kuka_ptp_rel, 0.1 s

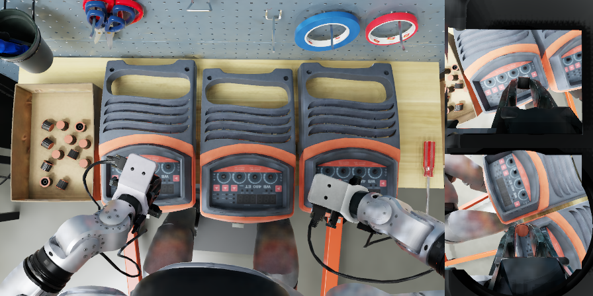R joints -30 -92 69 -29 38 9 13, 144 -163 129, 14 52 -84, 96 -29 -2, 21. L joints 11 56 -16 -42 -68 46 34, 161 151 133, 46 -18 -87, -34 -94 2, 21. Camera 153 0 855, 10 2 -99, 3 -100 -2

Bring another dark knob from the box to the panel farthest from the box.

R: PTP_REL {A1 0.35, A2 -0.59, A3 0.07, A4 1.00, A5 -0.12, A6 -1.42, A7 0.63}
R: GRIP(16.8)
L: PTP_REL {A1 -2.46, A2 -1.60, A3 -2.83, A4 -0.46, A5 0.62, A6 2.02, A7 1.30}
L: GRIP(16.3)
